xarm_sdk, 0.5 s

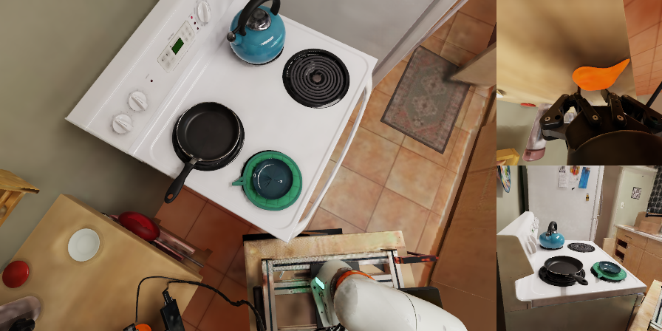R -103 648 15, -18 62 -77, -95 -31 -4, 52. Camera 225 300 749, 22 -2 -97, -6 -100 1
arm.set_servo_cartesian([-102.7, 648.4, 15.2, -177.3, 40.0, -70.0])
arm.set_gripper_position(494)

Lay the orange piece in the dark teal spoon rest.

arm.set_servo_cartesian([-88.3, 581.7, 19.1, -179.9, 27.5, -49.6])
arm.set_gripper_position(498)
